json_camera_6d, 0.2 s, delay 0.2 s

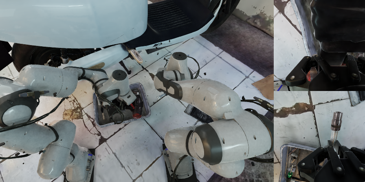R 193 12 1066, -2 53 85, 48 75 -45, 16. L -85 96 1070, 0 50 86, 2 -86 50, 57. Camera 1113, 0 -51 -86
{"right": {"position": [0.193, 0.012, 1.066], "rotation": [0.877, -0.397, 0.269, 0.479, 0.753, -0.452], "gripper": 0.016}, "left": {"position": [-0.085, 0.096, 1.070], "rotation": [-1.000, -0.016, 0.004, 0.016, -0.864, 0.503], "gripper": 0.057}}

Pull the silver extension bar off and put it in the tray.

{"right": {"position": [0.210, 0.007, 1.063], "rotation": [0.877, -0.417, 0.239, 0.480, 0.754, -0.448], "gripper": 0.000}, "left": {"position": [-0.087, 0.094, 1.099], "rotation": [-0.984, 0.099, -0.151, -0.162, -0.848, 0.505], "gripper": 0.016}}
